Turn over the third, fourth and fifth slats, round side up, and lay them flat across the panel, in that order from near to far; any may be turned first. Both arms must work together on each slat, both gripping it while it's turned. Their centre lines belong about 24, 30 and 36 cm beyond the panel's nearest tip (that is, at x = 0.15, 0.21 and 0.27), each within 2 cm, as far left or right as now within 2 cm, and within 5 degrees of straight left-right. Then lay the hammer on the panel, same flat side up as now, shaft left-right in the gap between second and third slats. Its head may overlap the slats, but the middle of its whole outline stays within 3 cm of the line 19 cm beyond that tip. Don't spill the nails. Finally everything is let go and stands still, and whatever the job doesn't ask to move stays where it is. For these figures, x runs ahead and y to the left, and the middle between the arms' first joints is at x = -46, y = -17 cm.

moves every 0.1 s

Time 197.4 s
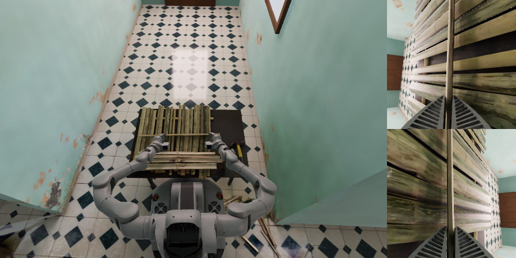C557 R540845465472557577497419559008e597777320 L449848458523553582504583445007e386749333

R500503500500500500514 L503503499500500500514
R500502500500500500511 L503502499500500500512
R500501499500500500509 L502501499500501500509
hold
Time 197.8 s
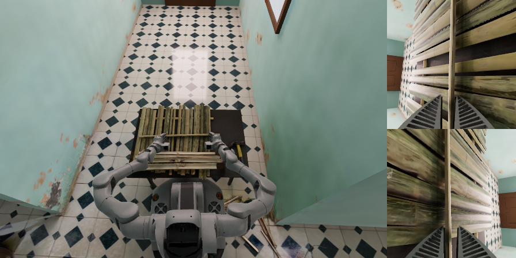C557 R539845465471557577497419559018e596777320 L450849458524553582504583445017e386749334

R501501500
R502501500
R502501500
R502501500
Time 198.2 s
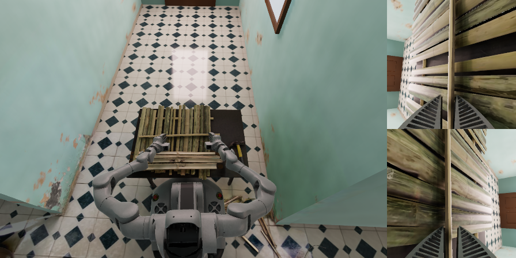C557 R539845465471557577497419559018e596778320 L450849458524553581503583445017e386749333

hold
hold
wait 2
R501499497 L500499497
R501498494 L500498494
